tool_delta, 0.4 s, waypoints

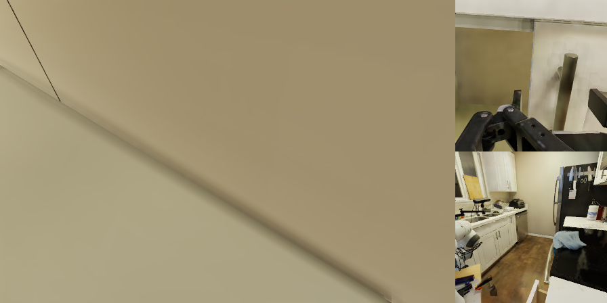R 405 1413 1612, 55 11 83, 83 -6 -55, 74. Camera 1119, 0 66 75, 100 0 0

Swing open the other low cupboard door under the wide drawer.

R484506497495497507499
